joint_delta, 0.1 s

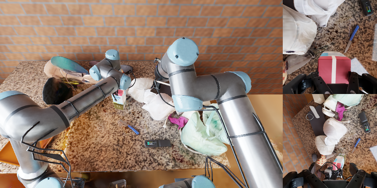R joints 100 -112 93 -103 -89 -59, 407 -134 527, 52 12 -85, -81 37 -45, 87. L joints 55 -69 81 -102 -90 -110, 595 91 229, 0 0 -100, -97 26 0, 64. Camera -75 -48 998, 64 -2 -77, -2 -100 2

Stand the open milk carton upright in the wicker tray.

R500500500500500500501 L500497497502500500460
